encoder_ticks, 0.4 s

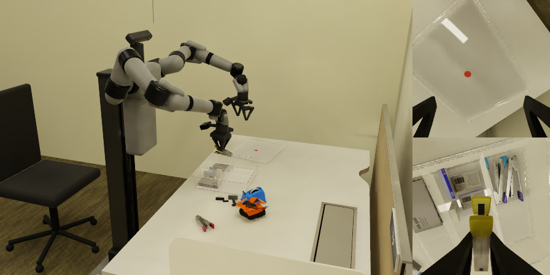R joints -65 28 -79 -97 -22 -14 -64, 370 52 147, -7 17 -98, 24 96 15, 17. L joints -18 97 -19 -110 -16 -41 -64, 362 413 196, 0 0 -100, -71 70 0, 89. Camera 943 -1638 850, -34 88 -34, 93 36 0
1311,2371,1153,941,1798,1886,1321,17,1840,3153,1837,801,1862,1582,1314,89

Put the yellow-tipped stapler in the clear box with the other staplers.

1342,2268,1159,955,1741,1881,1310,3,1840,3153,1837,801,1862,1582,1314,89
